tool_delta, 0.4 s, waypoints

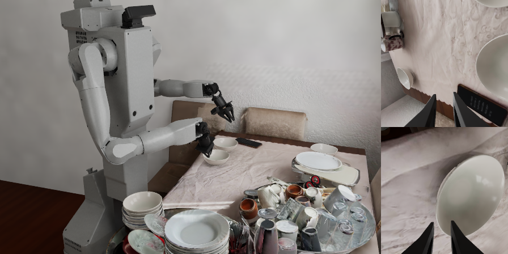R 95 853 1916, 24 88 41, 51 -47 72, 20. L 232 734 2127, 54 76 -36, -62 65 44, 20. Camera 935, 0 34 94, 100 0 0

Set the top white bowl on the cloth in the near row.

R506431418500490517500 L500500501500500500499
